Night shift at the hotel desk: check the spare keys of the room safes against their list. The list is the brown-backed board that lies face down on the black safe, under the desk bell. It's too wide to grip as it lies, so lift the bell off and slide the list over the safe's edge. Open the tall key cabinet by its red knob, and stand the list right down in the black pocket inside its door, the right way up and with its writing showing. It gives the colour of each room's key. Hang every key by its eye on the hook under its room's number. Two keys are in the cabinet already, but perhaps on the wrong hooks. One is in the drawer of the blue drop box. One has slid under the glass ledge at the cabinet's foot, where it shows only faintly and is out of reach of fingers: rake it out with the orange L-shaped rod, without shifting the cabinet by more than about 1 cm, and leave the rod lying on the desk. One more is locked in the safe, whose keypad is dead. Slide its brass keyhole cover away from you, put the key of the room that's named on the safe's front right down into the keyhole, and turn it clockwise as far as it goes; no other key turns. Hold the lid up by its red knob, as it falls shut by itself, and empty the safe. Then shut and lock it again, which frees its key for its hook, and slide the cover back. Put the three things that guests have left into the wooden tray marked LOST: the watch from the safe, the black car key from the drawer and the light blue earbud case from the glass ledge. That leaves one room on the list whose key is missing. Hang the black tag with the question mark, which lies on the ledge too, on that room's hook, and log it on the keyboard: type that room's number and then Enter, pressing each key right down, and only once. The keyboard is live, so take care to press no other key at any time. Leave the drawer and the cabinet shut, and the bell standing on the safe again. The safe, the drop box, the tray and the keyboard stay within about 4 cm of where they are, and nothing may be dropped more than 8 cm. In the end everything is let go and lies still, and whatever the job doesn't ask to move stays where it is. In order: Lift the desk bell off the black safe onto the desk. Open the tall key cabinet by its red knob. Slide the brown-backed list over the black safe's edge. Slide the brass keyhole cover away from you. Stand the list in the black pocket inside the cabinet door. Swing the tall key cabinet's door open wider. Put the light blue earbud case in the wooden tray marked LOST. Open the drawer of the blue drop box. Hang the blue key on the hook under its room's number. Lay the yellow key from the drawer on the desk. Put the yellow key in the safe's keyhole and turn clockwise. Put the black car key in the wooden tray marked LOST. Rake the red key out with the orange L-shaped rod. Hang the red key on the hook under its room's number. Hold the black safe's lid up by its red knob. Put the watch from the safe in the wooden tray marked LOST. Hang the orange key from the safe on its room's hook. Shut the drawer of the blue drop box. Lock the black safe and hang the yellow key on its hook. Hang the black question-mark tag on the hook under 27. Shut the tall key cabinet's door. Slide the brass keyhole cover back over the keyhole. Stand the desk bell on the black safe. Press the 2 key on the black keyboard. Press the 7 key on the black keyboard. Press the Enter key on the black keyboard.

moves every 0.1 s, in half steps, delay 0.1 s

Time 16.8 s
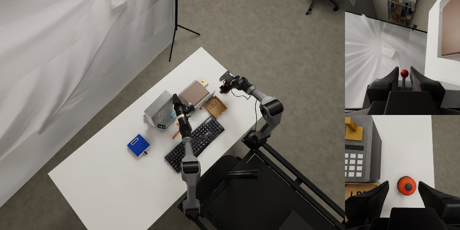C573 R583837404479590539571487569066 L497807373474511596524597495024

R456460495501454484493 L500500500501500501493
R457464494501454484493 L501500499501500501493
R459472492501454484493 L501500499500500500493
R457478491499454483493 L501500499500500500493
R457482491499454483493 L501500499500500500495
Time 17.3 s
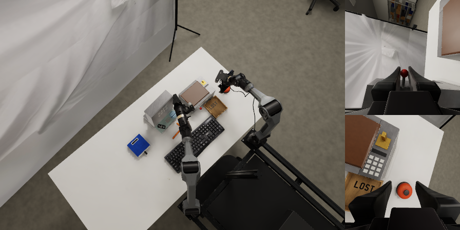C573 R575829405478591535544477587052 L497807373474511596524597495017

R457484491499452483493 L501500499500500500507
R459488492499452483493
R459490492499452483493
R457492491499454483493
R458494489499454483493
